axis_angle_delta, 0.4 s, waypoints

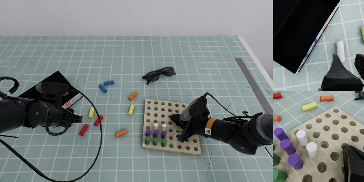R 331 -114 25, 58 60 -55, 71 -70 -1, 0. L 325 242 48, 47 -8 -88, -15 -99 1, 30. Camera 25 32 554, 63 -2 -78, -2 -100 2

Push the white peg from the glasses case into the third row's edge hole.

right position: -0.2 -0.1 -0.4; rotation: -0.64 0.76 0.10 1.6
left position: -2.3 0.2 0.2; rotation: -0.17 -0.99 -0.01 15.6; gripper: 3.1
